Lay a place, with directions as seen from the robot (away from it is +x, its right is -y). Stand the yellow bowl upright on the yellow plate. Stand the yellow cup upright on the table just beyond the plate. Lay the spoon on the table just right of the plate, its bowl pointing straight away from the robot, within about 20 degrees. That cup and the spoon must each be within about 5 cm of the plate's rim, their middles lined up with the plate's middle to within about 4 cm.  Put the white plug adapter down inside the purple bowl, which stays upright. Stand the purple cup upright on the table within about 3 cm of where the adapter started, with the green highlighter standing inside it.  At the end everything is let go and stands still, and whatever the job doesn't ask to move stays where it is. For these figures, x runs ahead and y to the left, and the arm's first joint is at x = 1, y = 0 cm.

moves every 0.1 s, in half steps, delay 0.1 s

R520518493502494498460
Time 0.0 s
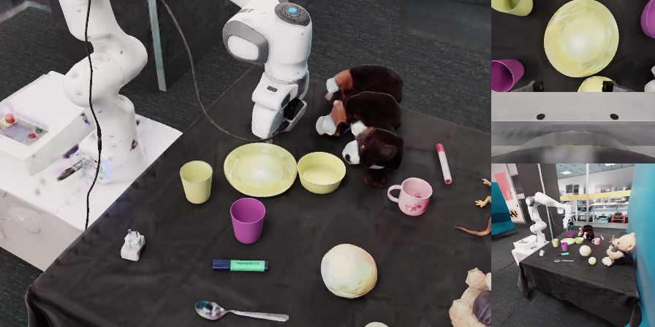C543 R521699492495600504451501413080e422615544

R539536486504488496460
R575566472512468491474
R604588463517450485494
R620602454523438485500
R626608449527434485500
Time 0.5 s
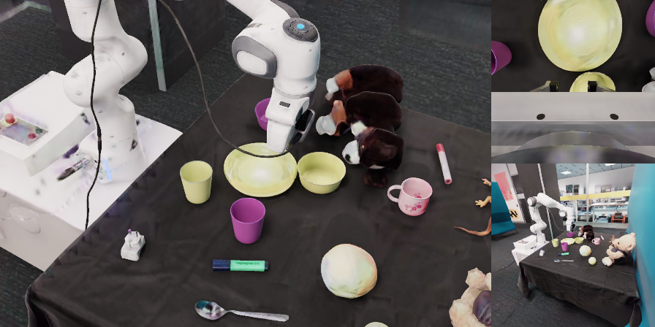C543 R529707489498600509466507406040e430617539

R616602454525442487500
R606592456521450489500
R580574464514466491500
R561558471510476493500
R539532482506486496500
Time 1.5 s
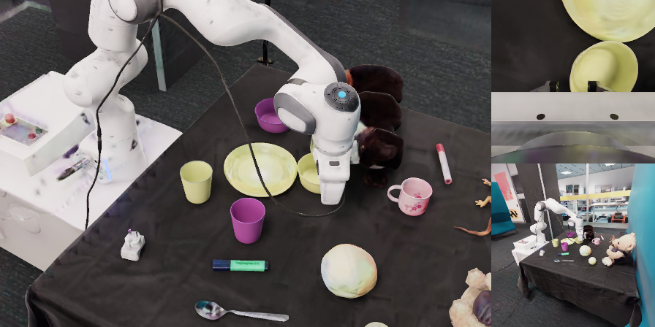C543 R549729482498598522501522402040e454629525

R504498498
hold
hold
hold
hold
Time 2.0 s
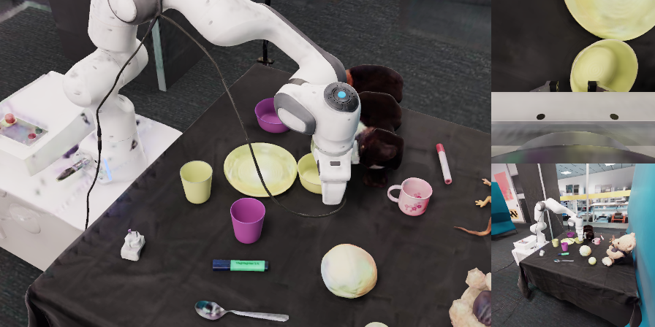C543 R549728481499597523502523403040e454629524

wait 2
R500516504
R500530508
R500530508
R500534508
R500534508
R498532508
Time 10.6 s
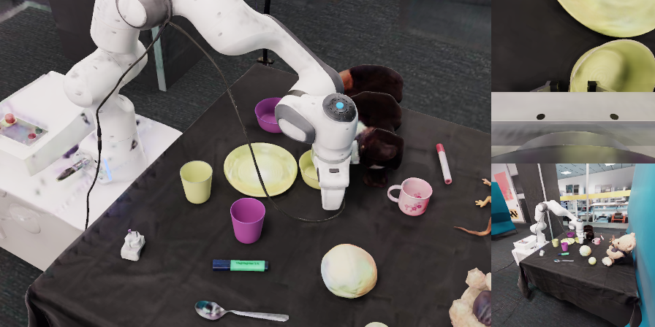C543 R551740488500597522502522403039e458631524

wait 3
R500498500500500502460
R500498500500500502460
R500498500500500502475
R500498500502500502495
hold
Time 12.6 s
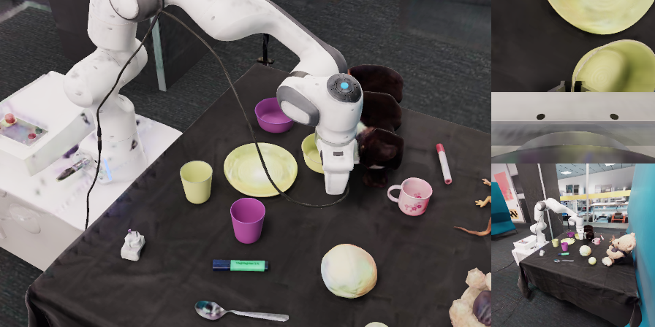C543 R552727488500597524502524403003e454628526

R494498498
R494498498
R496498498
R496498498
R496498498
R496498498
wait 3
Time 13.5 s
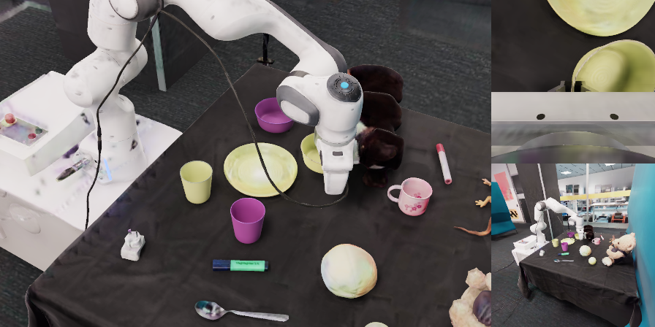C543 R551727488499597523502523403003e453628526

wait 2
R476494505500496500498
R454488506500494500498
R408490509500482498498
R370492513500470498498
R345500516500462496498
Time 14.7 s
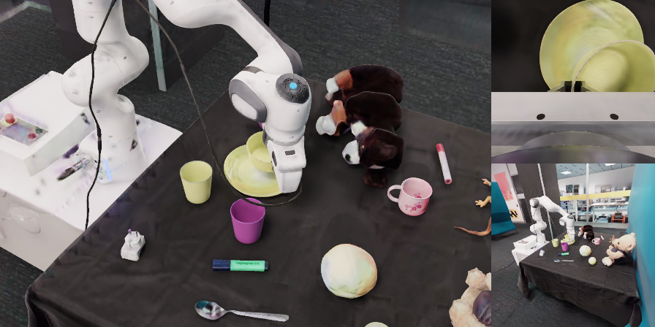C543 R519729491491597524523525406003e436619534

R488556499496492492498
R500548494498494492498
R510532491498496492498
R514522491498496492498
R516514491498496492498
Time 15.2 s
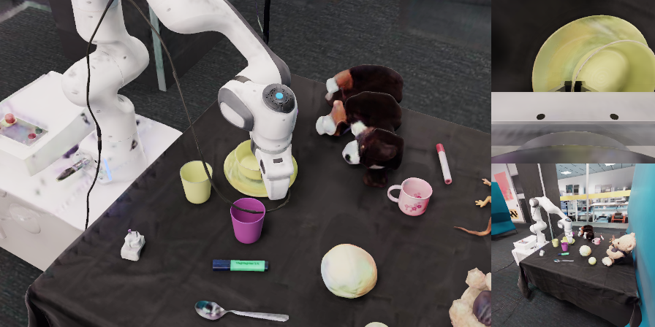C543 R514736492491597523525525406003e436619534

R514510491498496492498
R514510491500496492498
R514510491500496492498
R512510493500498494498
R510508495
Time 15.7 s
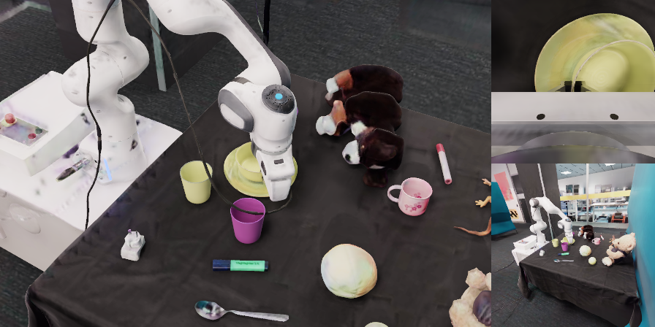C543 R515737491492597522527523406003e436619534

R506504498
hold
hold
R502496502
R502496502
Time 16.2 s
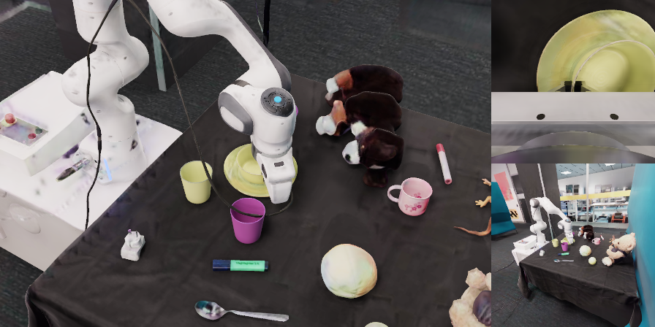C543 R516739491494597522527523407003e437619533

hold
hold
hold
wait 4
R498500500500500500530
R498500500500500500530
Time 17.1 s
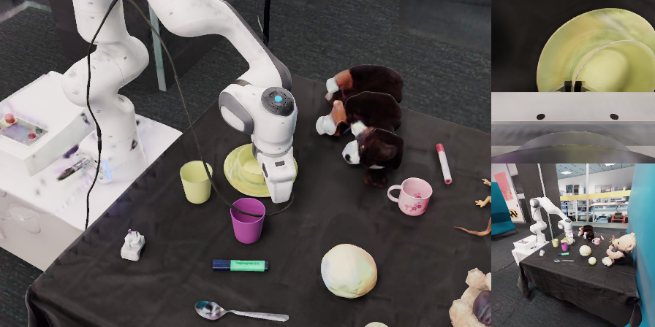C543 R516738491494597522527523407007e437619533

R498500500500500500521
hold
hold
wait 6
R500478496500500500506
R502456492500500500506
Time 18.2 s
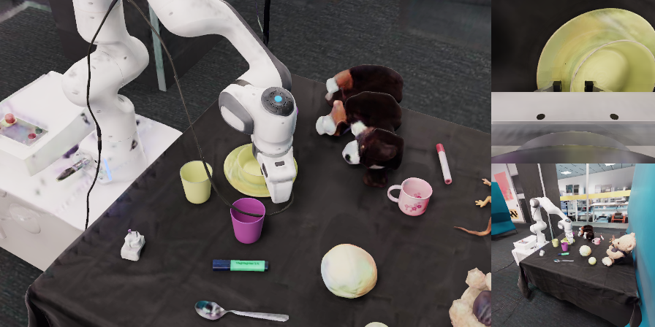C543 R516738491494597522527523407033e436619534

R495424486
R489398483
R450396471496500502500
R414406458492500502500
R373430446488498501500
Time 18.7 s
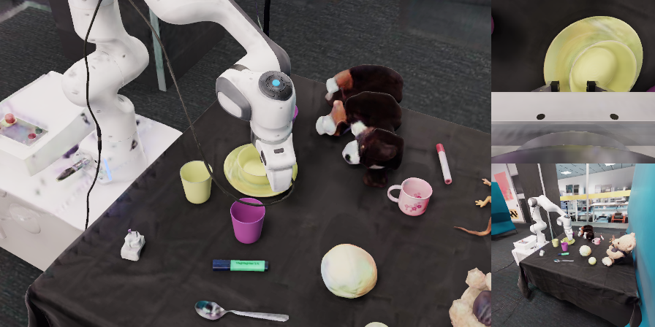C543 R516727489496597522527523406037e431617536

R347452444486498501500
R343472450486496499500
R348482458488496501500
R370492467490496501500
R390498472490496501500
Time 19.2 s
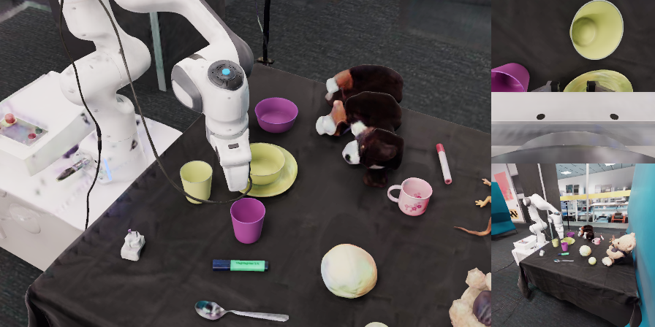C543 R491717476497599516526516405037e415615545

R421508480492496500500
R443516483492496500500
R467516490492496500500
R482512491492496500500
R490506493494496500500
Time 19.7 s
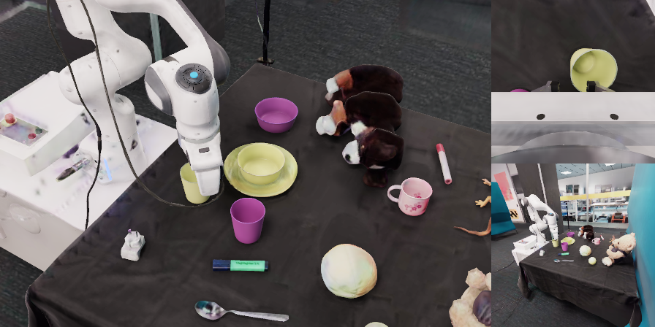C543 R478718473497599514526514405037e409615549

R492502492494496500500
R491502490494496500500
R491502490494496500500
R492500492
R494500496
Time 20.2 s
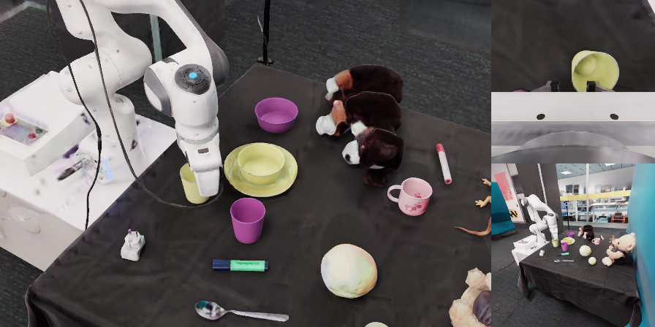C543 R478719473497599512528513405037e409615549

hold
hold
hold
hold
hold
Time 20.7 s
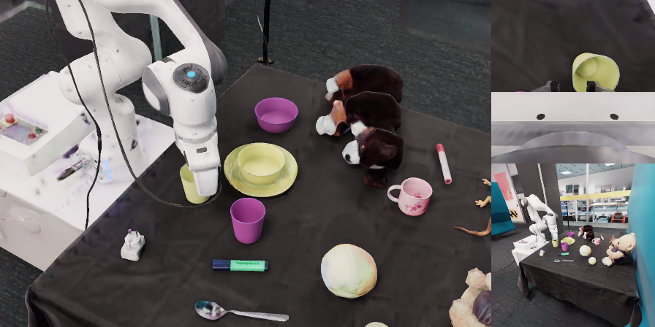C543 R477719472497599511528512405037e408615550

R500518502
R500532504
R500532504
R502536502
R504536500
R506536500
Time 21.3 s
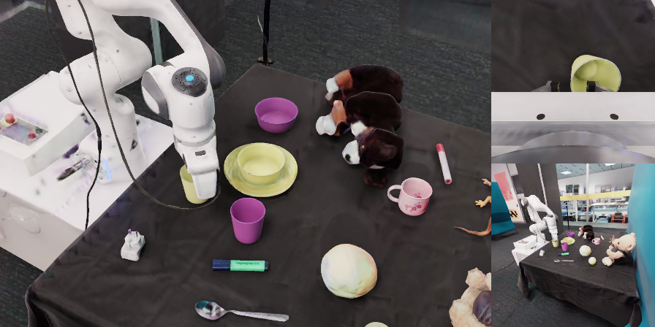C543 R476722473498599511529511405037e408615549

R506534500
R506528500
R508526500
R508526500
R508526500
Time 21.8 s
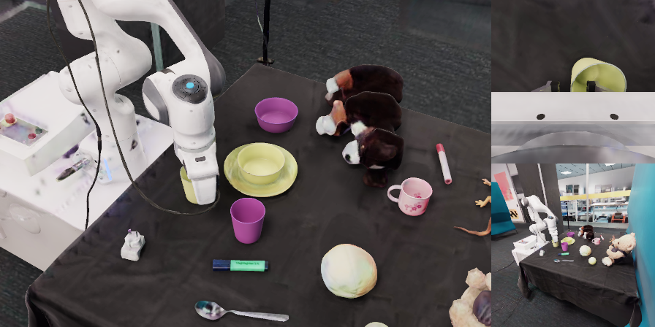C543 R476727474497599510529511405037e410615548

R508524500
R510518499
R510514499
R510510499
R510508499
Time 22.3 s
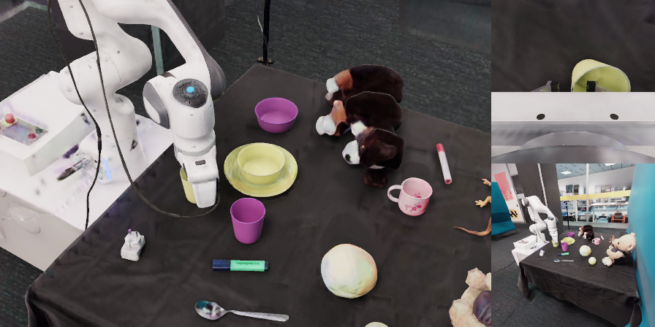C543 R475729474497599510529511405037e412615546

R510508499
R510508499
R510508499
R510506499
R508502500
R506498498
R504496496
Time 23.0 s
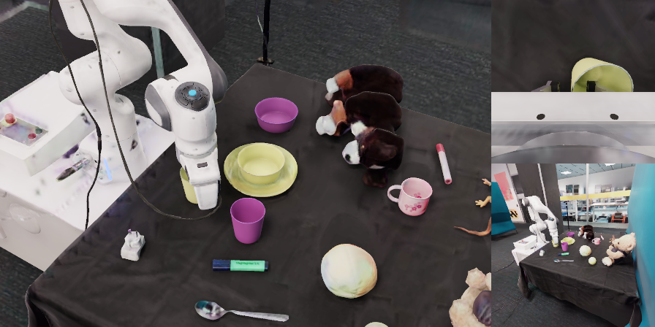C543 R476730474497599511529511405037e413615545

R502496498
hold
hold
hold
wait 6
R498500502500500502462
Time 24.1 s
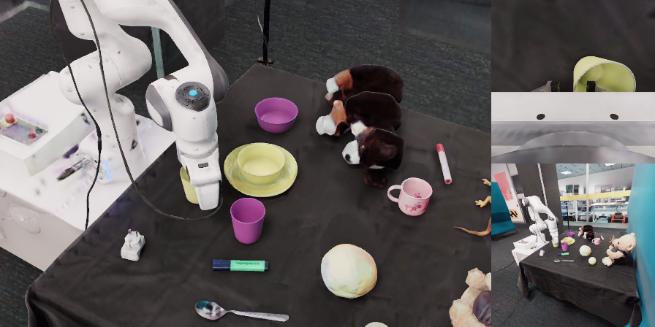C543 R477730473497599511528511405037e413615545

R498500502500500502463
R498500502500500500477
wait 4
R498480500
R498462500
R498442500
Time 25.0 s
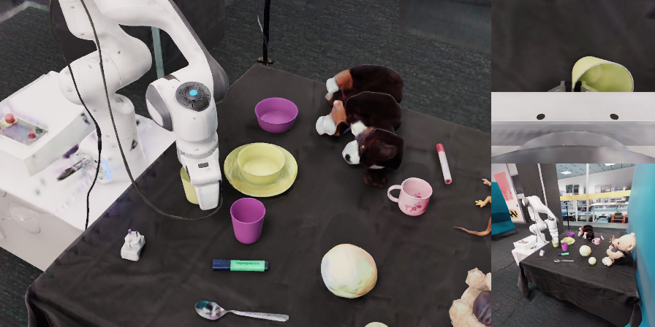C543 R477730474497599512529512405002e413615545

R498426498
R498428498
R496436498
R494458498
R494474496
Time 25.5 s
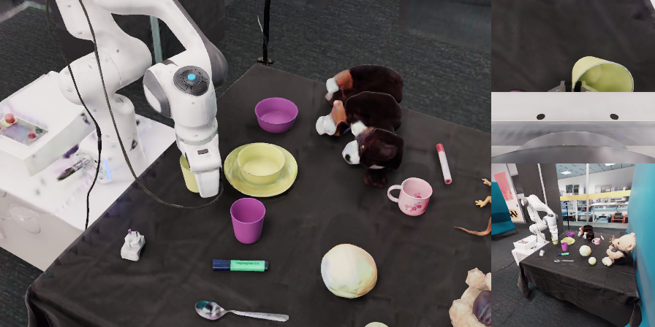C543 R478721474498599512529512405002e408615549

R494486496
R494490494
R494492494
R496492494
R496492494
R496492496
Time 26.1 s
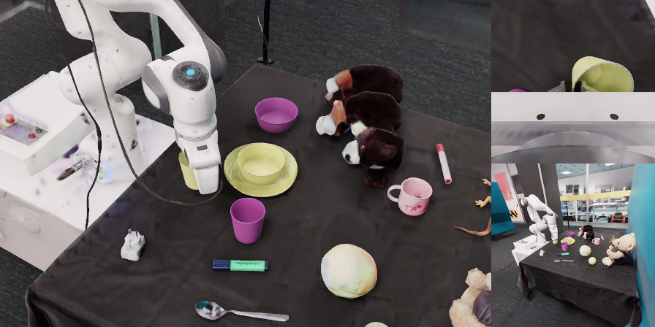C543 R477718474498599512529512405002e407615550

R498496498
hold
hold
hold
hold
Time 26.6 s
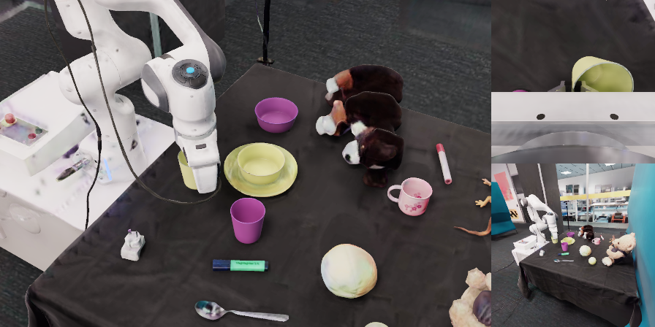C543 R477717473497599511528511405002e407615551

R512482501500502502498
R524462503
R568452504500506500498
R606450507500508500498
R647468510502512498498
R673488511504516500498
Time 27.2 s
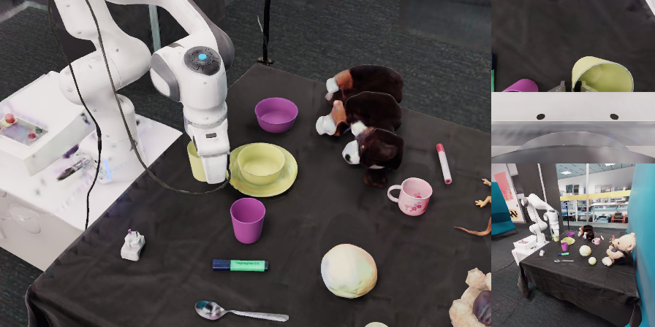C543 R482711474497599509526510404002e407615551

R687508508506520500498
R692520502508522502498
R696530500508522500498
R698534498508522500498
R690550498506522500498
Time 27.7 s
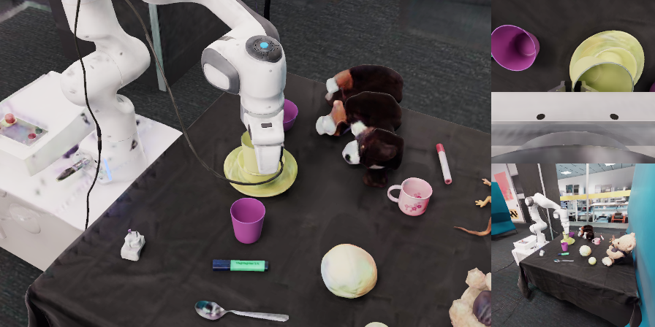C543 R514707477498600509514509401002e424616541

R682564497506520500498
R648586496506516498498
R618602494506512498498
R578604492504508496498
R550596493504504496498
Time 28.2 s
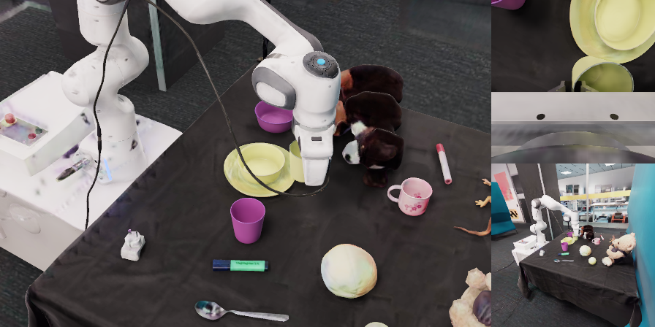C543 R538716478498599510504510401002e442621531

R534574496
R526556499
R522536501502502494498
R520526503502502494498
R520520503502502494498
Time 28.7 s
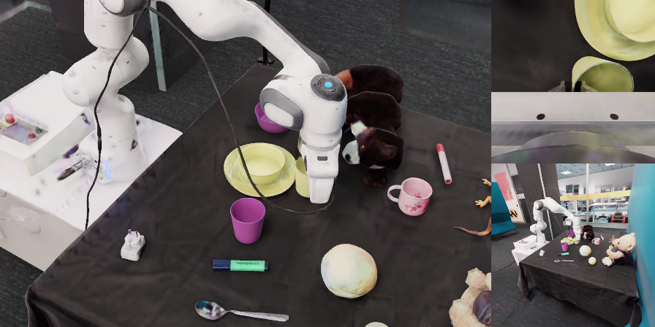C543 R542727477497599511503511401002e449625526

R518518503502502494498
R518518503
R516518503
R510514501
R506508500
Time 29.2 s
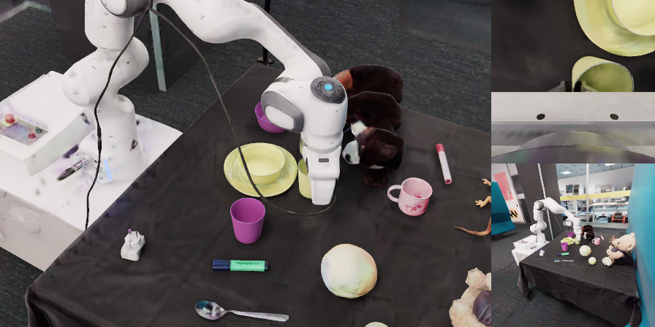C543 R544729478500599512502512401002e450626526

hold
hold
hold
hold
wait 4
R498498500500498500532
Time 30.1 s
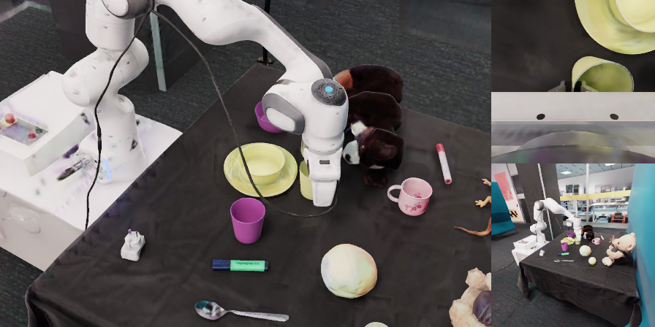C543 R544730477500599512502512401002e450626525

R498498500500498500532
R498498500500500500523
hold
hold
hold
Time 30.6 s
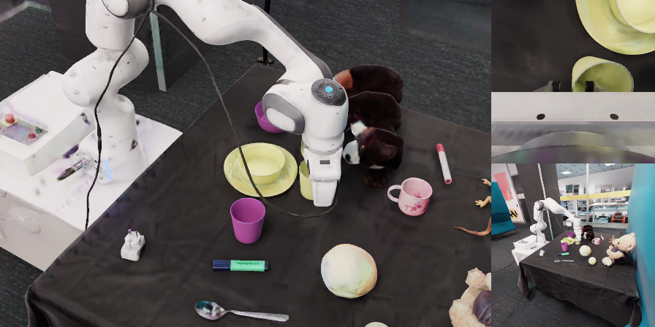C543 R544730477500599512503512401033e450626526

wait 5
R498472498500500500508
R498446496500500500508
R481422489
R463408486
R414424470500500504500
R374444458
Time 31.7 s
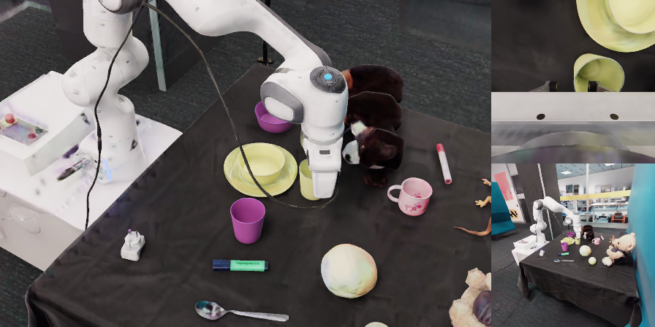C543 R543720475501599511502511401041e446624527

R335470448498498504500
R311488448496498502500
R301496452494498502500
R299498454492498500500
R303500454490496501500
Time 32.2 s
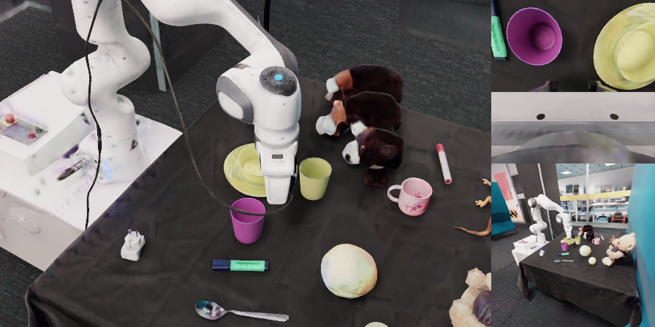C543 R516715463500599511501511401041e432618532

R307500454488496501500
R309500454486496501500
R311500452486496501500
R313500452488496499500
R315502449488496499500
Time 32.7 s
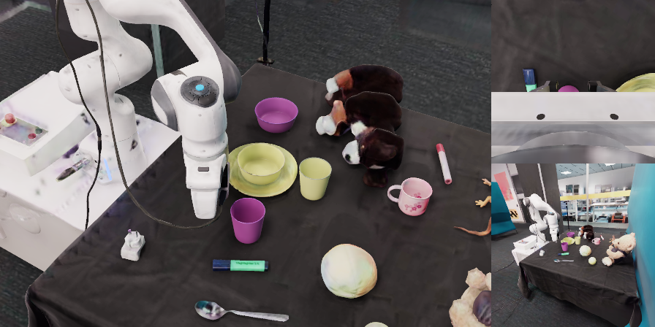C543 R481715452500600507501507400041e418615539

R325508451488496501500
R333516453488496501500
R366532463490496503500
R390546470492496502500
R431550482494494502500
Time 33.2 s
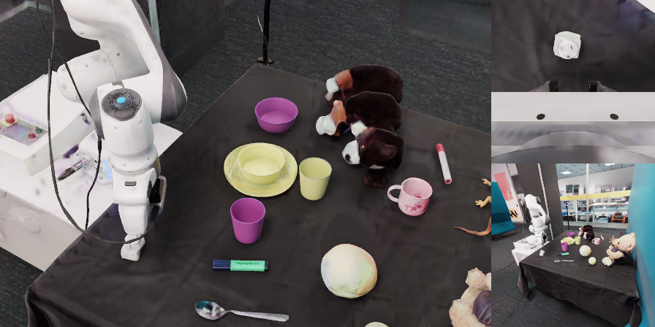C543 R450717442502600503500503400041e411615542

R457554486494494504500
R480540491496496504500
R490526493496496504500
R492514492496496504500
R494506492496496502500
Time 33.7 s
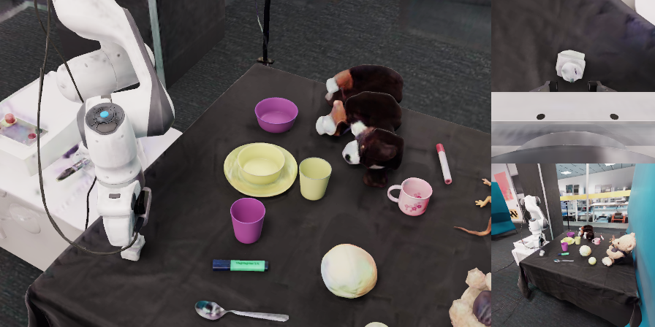C543 R444724441501600502501502400041e411615540

R494504492
R494504492
R492504494
R492504496
R494504498
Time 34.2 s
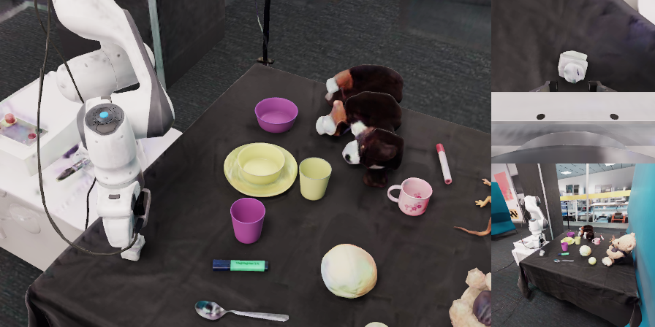C543 R443724440501600501502501400041e411615540

hold
hold
hold
hold
R502518500500502500525
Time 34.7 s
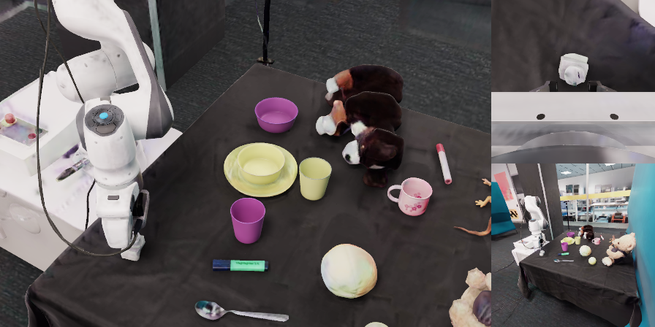C543 R442725440501600501503501400041e412615539

R502534500500502500525
R502534500500502500513
R502538500
R504536500
R504532500
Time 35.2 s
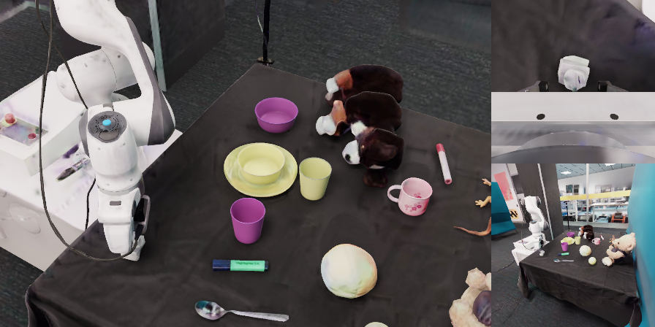C543 R442730440499600500503500400065e414615537

R504530500
R506522500
R506520500
R506518500
R508520500
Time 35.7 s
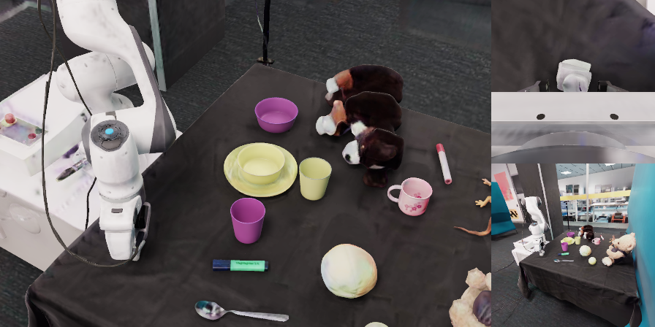C543 R442735440499600500503500400065e416616534

R508518500
R508514500
R508508502
R508504502
R508500502
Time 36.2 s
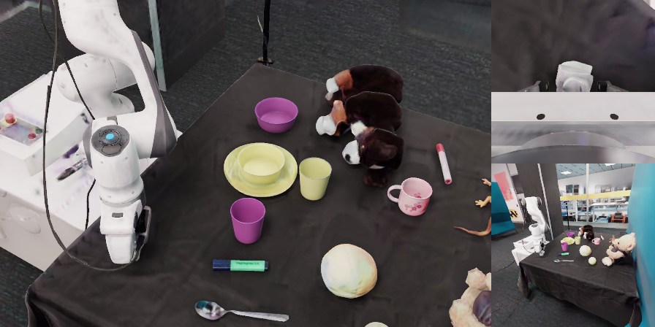C543 R442737440499600500503500400065e417616532

R508500502
R508500502
R508500502
R504500500
hold
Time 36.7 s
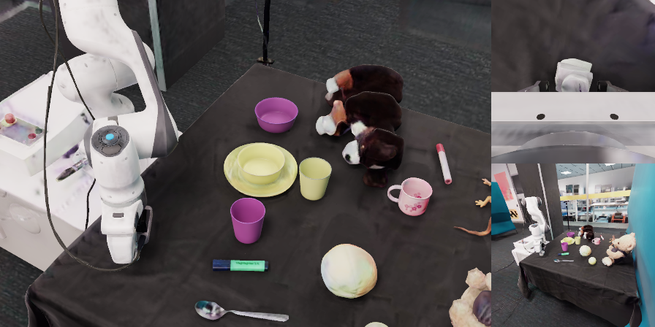C543 R443737440500600500502500400065e417616532

hold
hold
hold
hold
R502500500500500502460
